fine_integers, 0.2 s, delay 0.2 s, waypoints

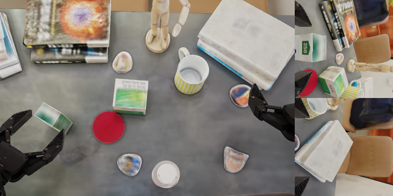R 369 -237 198, 79 9 -61, 13 -99 2, 108. L 283 283 107, 77 -42 -47, -48 -88 0, 89. Camera 150 43 849, 26 1 -97, 3 -100 0
36915,-23716,19765,-27746,-1951,-13732,10800,28307,28311,10653,24181,-6136,14468,8949

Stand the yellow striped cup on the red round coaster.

36915,-23716,19765,-27746,-1951,-13732,10800,25291,29571,13534,24209,-6144,14563,9186
